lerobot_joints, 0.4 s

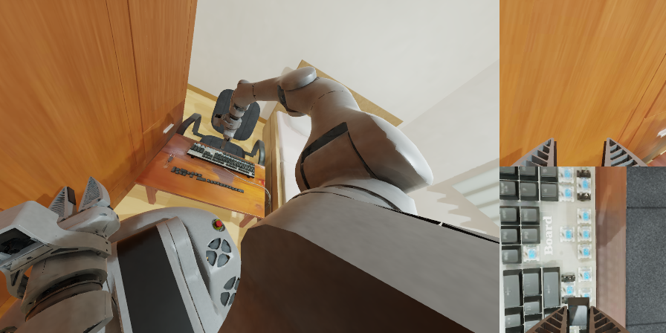R joints 52 -47 -143 -63 62 -36 38, 561 -499 101, 10 -9 -99, 71 -69 14, 14. L joints 122 -3 40 -155 15 14 18, 341 67 286, 93 -2 -36, 10 -95 30, 35. Base. Head -43 54. Camera 43 -22 687, 37 -64 -67, -56 -73 39
{"right_j1.pos": 52.0, "right_j2.pos": -47.5, "right_j3.pos": -143.4, "right_j4.pos": -62.9, "right_j5.pos": 61.7, "right_j6.pos": -36.2, "right_j7.pos": 38.4, "right_grip.pos": 11, "left_j1.pos": 121.9, "left_j2.pos": -2.6, "left_j3.pos": 39.8, "left_j4.pos": -155.0, "left_j5.pos": 14.9, "left_j6.pos": 13.9, "left_j7.pos": 18.3, "left_grip.pos": 29, "forward.pos": 0.0, "left.pos": 0.0, "turn_left.pos": 0.0, "pan.pos": -43.3, "tilt.pos": 54.5}

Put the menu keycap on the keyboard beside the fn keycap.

{"right_j1.pos": 42.4, "right_j2.pos": -42.7, "right_j3.pos": -141.3, "right_j4.pos": -48.5, "right_j5.pos": 61.2, "right_j6.pos": -29.7, "right_j7.pos": 42.5, "right_grip.pos": 8, "left_j1.pos": 121.9, "left_j2.pos": -2.6, "left_j3.pos": 39.8, "left_j4.pos": -155.0, "left_j5.pos": 14.9, "left_j6.pos": 13.9, "left_j7.pos": 18.3, "left_grip.pos": 30, "forward.pos": 0.0, "left.pos": 0.0, "turn_left.pos": 0.0, "pan.pos": -43.3, "tilt.pos": 54.3}
